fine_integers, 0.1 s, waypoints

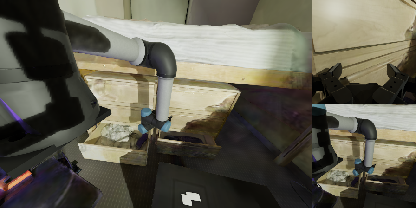R 683 -59 -680, 91 -41 6, -41 -91 -5, 85. Camera -62 -218 -172, 82 31 -48, 39 -92 7
68321,-5880,-67969,19337,-4730,20717,8495

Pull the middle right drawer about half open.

68612,-5729,-67996,19252,-4798,20681,8500
